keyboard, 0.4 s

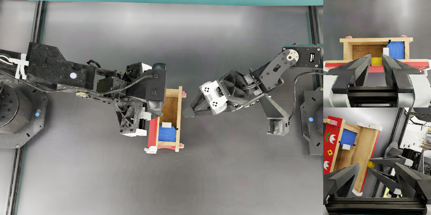R 68 586 139, -73 58 -36, -52 -82 -26, 55. L -15 640 161, 61 79 -4, -7 0 -100, 16. Camera 812, -1 97 25, 100 1 0

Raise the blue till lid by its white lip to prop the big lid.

R> a34 f60 s1 i25 q30 l1 L> x2
